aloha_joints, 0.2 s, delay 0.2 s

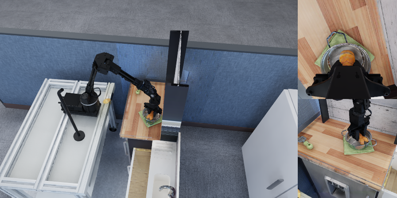R joints -2 21 15 4 53 -74, 339 -9 43, 0 -1 -100, 94 -35 0, 20. Camera 404 -693 1028, -8 62 -78, 99 13 0
[-0.034, 0.361, 0.268, 0.064, 0.917, -1.291, 0.41]

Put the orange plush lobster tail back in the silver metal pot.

[-0.033, 0.395, 0.287, 0.077, 0.876, -1.300, 0.00]
